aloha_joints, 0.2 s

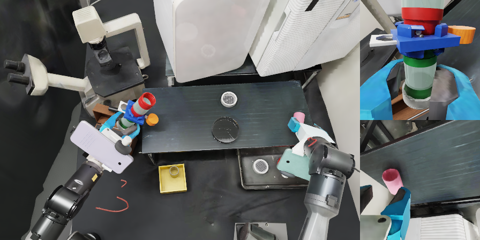R joints -24 67 -67 -1 59 -47, 319 -445 218, 55 -26 -79, 39 92 -3, 48. L joints -29 61 -52 10 24 154, 370 106 215, 82 -42 -40, -57 -72 -41, 33. Camera 57 -44 910, 40 -2 -92, -5 -100 0
[-0.507, 1.063, -0.910, 0.173, 0.414, 2.690, 0.27, -0.417, 1.164, -1.168, -0.009, 1.025, -0.825, 0.40]

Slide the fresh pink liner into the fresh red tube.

[-0.507, 1.063, -0.910, 0.173, 0.414, 2.690, 0.00, -0.416, 1.177, -1.096, -0.010, 0.947, -0.823, 0.40]
